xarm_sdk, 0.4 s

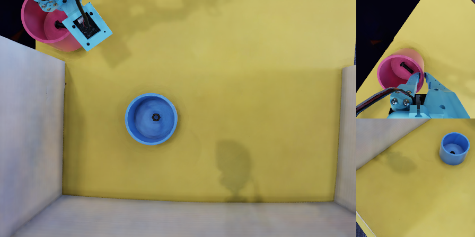R 93 -217 68, 2 -11 -99, -63 77 -10, 6. Camera 233 -41 446, 4 -1 -100, -5 100 -1
arm.set_servo_cartesian([93.2, -217.3, 67.7, -174.4, -2.9, -141.1])
arm.set_gripper_position(45)

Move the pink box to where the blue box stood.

arm.set_servo_cartesian([94.5, -209.5, 69.7, -173.4, -3.3, -141.0])
arm.set_gripper_position(0)
